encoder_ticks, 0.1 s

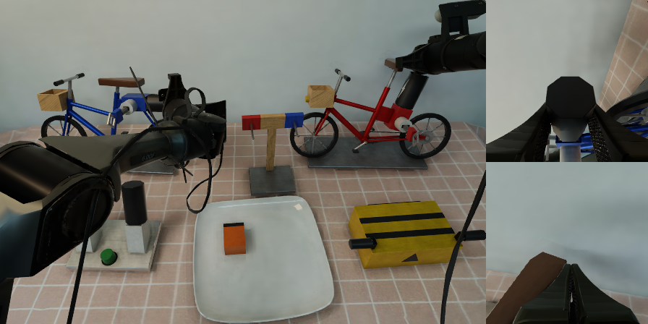R joints -9 126 -112 34 28 -41, 628 -331 209, 83 14 -54, 17 -98 1, 0. L joints -28 129 -95 89 53 -15, 569 183 153, 84 46 -28, -34 5 -94, 36. Camera 15 16 541, 70 1 -72, 0 -100 -2
1950,3487,772,2434,2371,1583,0,1731,3518,966,3058,2652,1880,36

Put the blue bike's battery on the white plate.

1950,3487,772,2434,2371,1583,0,1737,3493,1019,3111,2616,1826,0
